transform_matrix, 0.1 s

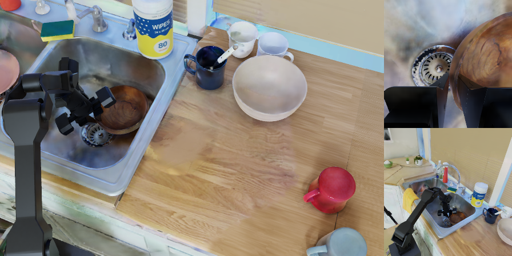R 455 165 -142, 21 -19 -96, 74 -62 28, 9. Camera -33 -339 898, 47 18 -86, 36 -93 0
matrix: 0.645 0.736 0.205 0.455 0.764 -0.616 -0.193 0.165 -0.015 0.281 -0.960 -0.142; gripper: 0.009

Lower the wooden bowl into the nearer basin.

matrix: 0.646 0.734 0.209 0.457 0.763 -0.617 -0.192 0.165 -0.012 0.283 -0.959 -0.152; gripper: 0.000
